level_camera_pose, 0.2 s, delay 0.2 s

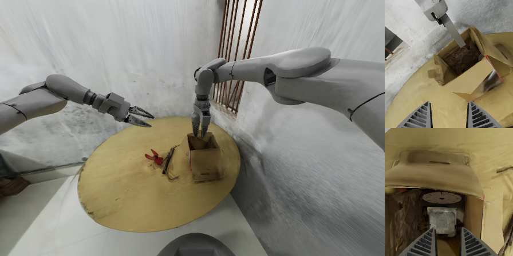R 42 369 538, -2 99 10, -98 0 -19, 30. L -232 260 534, 75 57 33, -10 59 -80, 45. Base. Head 0 30. Camera 621, 0 49 87, 100 0 0
R511592385498599510402500481030 L442565383575557533490559420045 B500500500 E500500

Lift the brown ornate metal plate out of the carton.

B519497495
